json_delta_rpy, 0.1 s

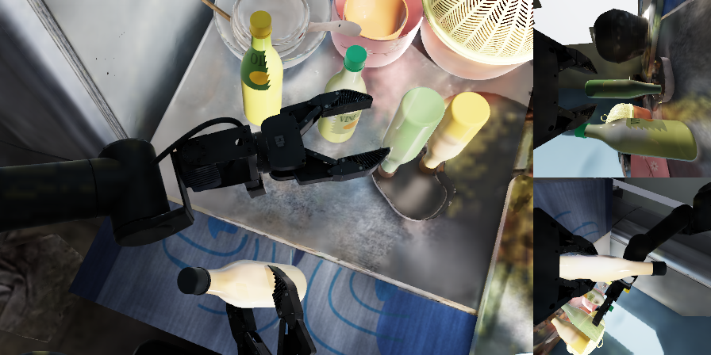R 259 27 141, 81 58 -8, 54 -68 50, 48. L 496 -54 201, 56 -83 1, 83 56 0, 73. Camera 156 -22 850, 32 12 -94, 36 -93 0

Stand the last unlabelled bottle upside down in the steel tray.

{"right": {"position": {"x": 4.1, "y": -8.5, "z": 1.9}, "rotation": {"roll": -3.6, "pitch": -2.2, "yaw": -0.1}, "grip": 0.04}, "left": {"position": {"x": -0.2, "y": 1.0, "z": 0.2}}}
